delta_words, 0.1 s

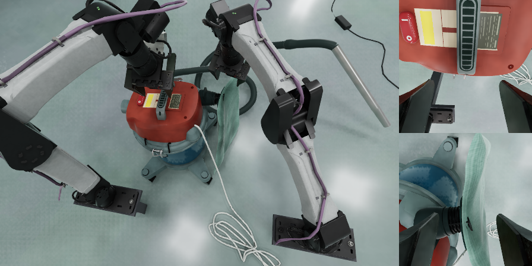R 46 572 479, 8 94 33, 91 6 -41, 69. L -170 488 376, 4 95 30, 99 1 -15, 77. Camera 1000, -8 90 44, 100 9 0

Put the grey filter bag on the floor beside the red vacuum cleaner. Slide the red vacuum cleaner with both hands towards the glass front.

R right 3 near 2 tipright 1 close 1 L down 3 tipaway 0 close 1
